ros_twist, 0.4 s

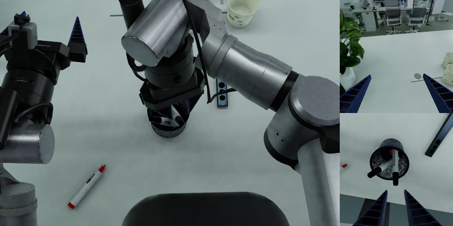R 358 -21 157, -20 -7 -98, 34 -94 0, 35. L 535 226 234, 95 -13 -27, -14 -99 0, 103. Camera 114 6 1129, 24 -1 -97, -3 -100 0

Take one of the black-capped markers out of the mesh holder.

right_twist: {linear: {x: -0.016, y: -0.003, z: -0.086}, angular: {x: -0.02, y: 0.00, z: 0.02}}
right_gripper: {position: 0.034}
left_twist: {linear: {x: 0.000, y: 0.000, z: 0.000}, angular: {x: 0.00, y: 0.00, z: 0.00}}
left_gripper: {position: 0.103}
